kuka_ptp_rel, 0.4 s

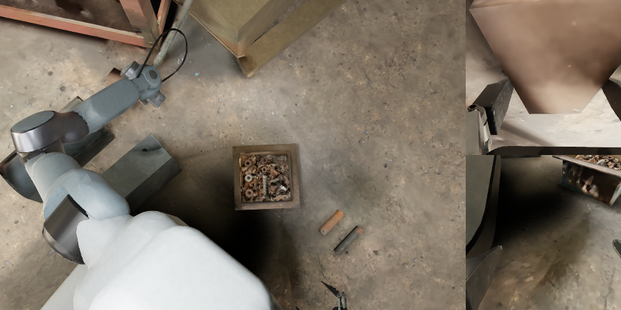R joints -91 25 -2 79 20 46 -40, 134 -258 140, 13 86 -50, 99 -14 2, 100. L joints 59 -43 0 -64 60 18 60, 284 609 17, -5 49 -87, -100 -5 3, 78. Camera 130 13 1455, 14 11 -98, 63 -78 0

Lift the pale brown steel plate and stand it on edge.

R: GRIP(101.3)
L: PTP_REL {A1 3.59, A2 7.82, A3 -4.46, A4 -14.73, A5 -7.10, A6 -1.05, A7 9.04}
L: GRIP(36.2)
